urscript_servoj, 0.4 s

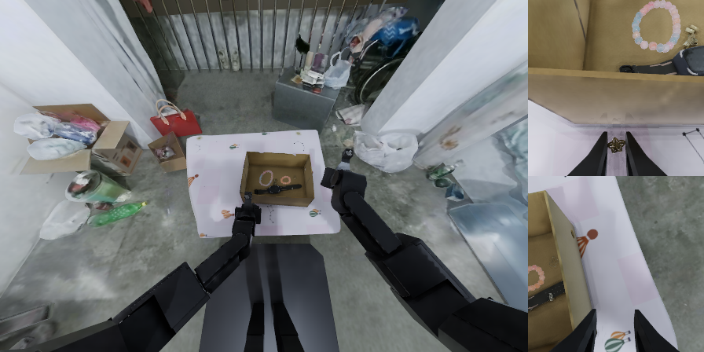R joints -5 21 30 -106 -12 -51 70, 494 -237 182, 51 -16 -85, -31 -95 -1, 29. L joints -5 -12 -46 85 19 39 -20, 434 83 50, 74 -5 -67, -7 -100 0, 14. Torso joints 122. Base. Camera 218 25 688, 50 0 -87, 1 -100 0
servoj([-0.0798, 0.3751, 0.5154, -1.8423, -0.2065, -0.8856, 1.2244]) # right
rq_move(180) # right
servoj([-0.0913, -0.2022, -0.7946, 1.4898, 0.3288, 0.6853, -0.3570]) # left
rq_move(220) # left
set_torso([0.122])
set_base([0.000, 0.000, 0.0000])

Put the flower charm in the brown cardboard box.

rq_move(178) # right
servoj([-0.1007, -0.2120, -0.8795, 1.6896, 0.1280, 0.8272, -0.6920]) # left
rq_move(255) # left
set_base([0.000, 0.000, -0.0003])
